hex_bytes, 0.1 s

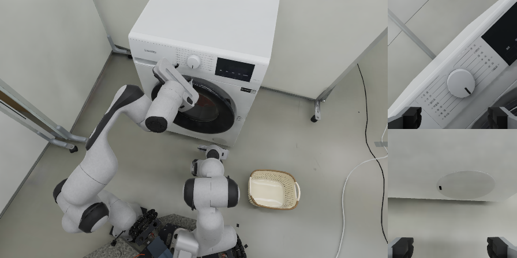R 136 1298 504, 11 87 48, 97 0 -24, 72. L -43 615 559, 26 22 94, 65 68 -34, 66. Camera 1444, 0 89 45, 100 0 0

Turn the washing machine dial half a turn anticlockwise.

7FE7F982F7E681D8300B9800800800800800800253
